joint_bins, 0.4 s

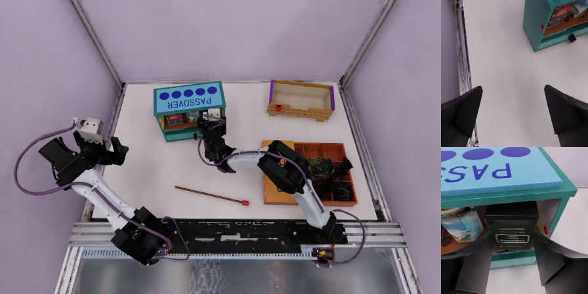R joints 56 129 79 50 53 0, 429 89 149, 100 5 0, 5 -100 -1, 56. L joints 52 58 56 -44 54 41, 247 419 242, 89 -18 -43, -20 -98 1, 90. Camera -159 29 954, 49 3 -87, 1 -100 -2

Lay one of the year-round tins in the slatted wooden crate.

123 89 94 91 125 156 44 128 128 128 128 128 128 254
